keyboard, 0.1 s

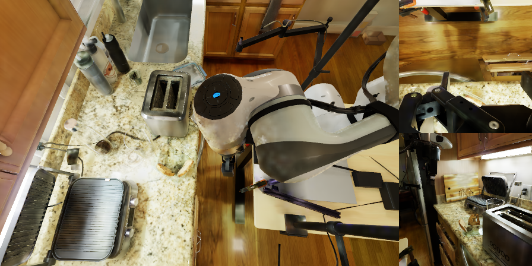R 95 550 176, 21 97 7, -8 9 -99, 88. Camera 859, 0 91 40, 100 0 0

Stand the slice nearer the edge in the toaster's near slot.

> a12 f4 j3
